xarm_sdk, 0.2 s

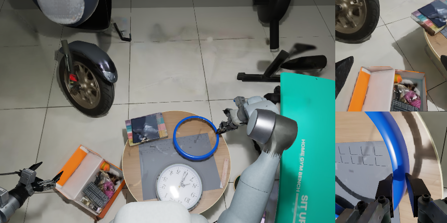R 489 -315 79, -4 37 -93, 9 -93 -37, 17. L 300 439 266, 75 -34 -58, -40 -92 1, 101. Camera 67 -29 1213, 44 -2 -90, -4 -100 0
right.set_servo_cartesian([488.6, -315.5, 78.9, -158.3, 0.3, 5.5])
right.set_gripper_position(143)
left.set_servo_cartesian([299.9, 439.0, 266.3, 178.8, -54.8, -22.8])
left.set_gripper_position(850)

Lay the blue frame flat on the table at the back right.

right.set_servo_cartesian([493.8, -316.2, 63.2, -158.2, 0.1, 5.4])
right.set_gripper_position(0)
